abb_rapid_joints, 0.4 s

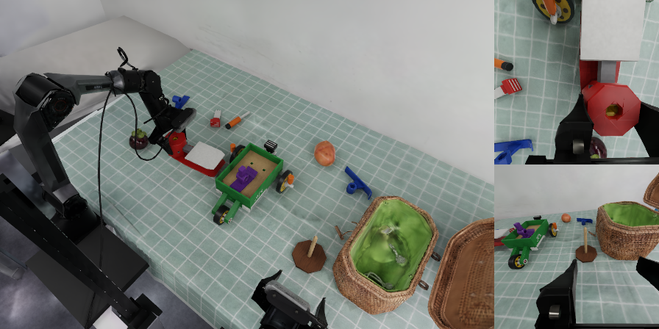R joints 3 -1 2 7 27 -3, 168 -283 123, 91 9 -40, 6 -100 -7, 99. L joints 1 100 -66 -18 60 93, 328 249 86, 3 -25 -97, -99 -14 1, 62. Camera -67 -331 826, 49 38 -79, 61 -79 -1
T_ROB_R: MoveAbsJ [2.9,-1.0,1.8,6.5,26.5,-3.1], vmax, fine, tool0;
T_ROB_R: g_MoveTo 99.4;
T_ROB_L: MoveAbsJ [1.3,99.9,-66.4,-18.1,59.9,92.6], vmax, fine, tool0;
T_ROB_L: g_MoveTo 62.0;

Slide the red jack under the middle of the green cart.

T_ROB_L: MoveAbsJ [-0.7,106.3,-61.7,-20.6,49.8,101.6], vmax, fine, tool0;
T_ROB_L: g_MoveTo 51.1;
